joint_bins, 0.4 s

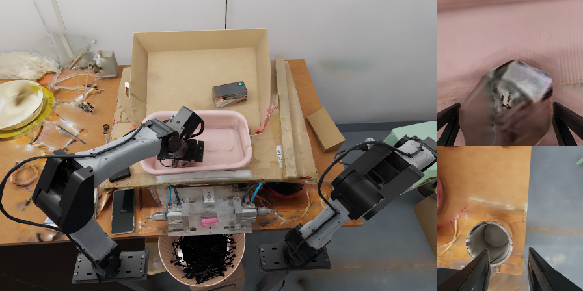R joints -60 99 70 -56 -20 -62, 212 -525 138, 34 9 -94, 7 -100 -7, 41. L joints -40 95 71 -44 -12 -30, 313 51 169, 41 -8 -91, -14 -99 3, 94. Camera -178 -35 910, 57 -3 -82, -5 -100 0

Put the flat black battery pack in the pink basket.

128 128 128 128 128 128 104 129 131 140 118 128 129 246
